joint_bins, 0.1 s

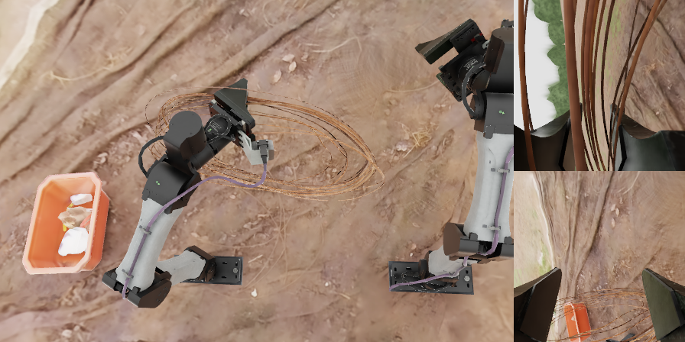R joints -5 98 123 -61 -19 51, 431 -267 720, 80 26 -55, -33 -57 -75, 87. L joints -28 75 97 -37 12 91, 350 120 785, 73 -63 -26, -22 14 -96, 30. Camera -33 -64 1575, 25 18 -95, 4 -98 -18

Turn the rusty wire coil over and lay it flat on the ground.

128 129 130 128 126 129 255 128 129 128 126 129 128 0
